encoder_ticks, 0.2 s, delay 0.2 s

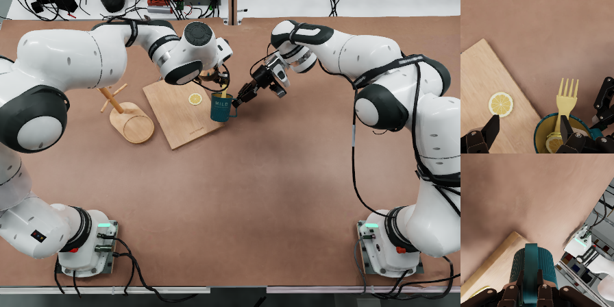R joints 28 54 0 -81 67 102 95, 471 1 101, -54 72 -43, -72 -14 68, 18. L joints -33 25 -10 -109 23 143 -50, 522 94 162, 26 -2 -97, -16 -99 -2, 76. Camera -93 14 1041, 35 1 -94, 0 -100 -1
2370,2658,2052,1126,2810,3210,3124,18,1673,2327,1939,805,2310,3671,1482,76

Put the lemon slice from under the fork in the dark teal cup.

2370,2658,2052,1126,2810,3210,3124,0,1765,2365,1903,835,2192,3595,1640,76
